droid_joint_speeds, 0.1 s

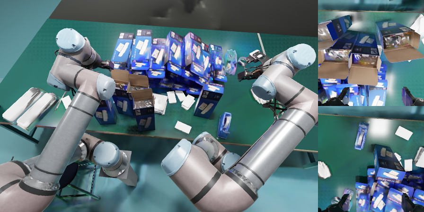R joints 47 -125 112 -95 -71 -42, 376 -356 592, 45 3 -89, -6 100 0, 88. L joints 73 -126 113 -101 -80 -15, 370 374 598, 46 4 -89, -1 100 3, 87. Camera -194 46 1226, 51 3 -86, 9 -100 2

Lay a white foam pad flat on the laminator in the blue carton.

[0.88, 0.34, 0.07, -0.07, -0.32, -0.29, 0.00, 0.00, 0.00, 0.00, 0.00, 0.00, 0.00, 0.00]
